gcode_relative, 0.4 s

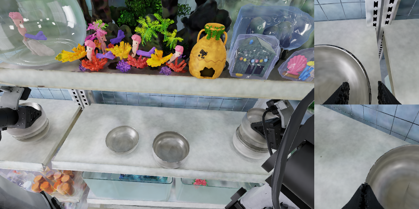R 228 -344 159, 73 38 -57, 44 -90 -3, 3. L 331 409 136, 77 -11 -63, -16 -99 -3, 33. Camera -83 -4 555, 73 -5 -68, -5 -100 2

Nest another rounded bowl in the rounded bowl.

T1 G91 G1 X0.0 Y0.7 Z0.0 A0.1 B-0.1 C0.1 S0.0
T2 G91 G1 X0.0 Y0.0 Z0.0 A0.0 B0.0 C0.0 S33.7
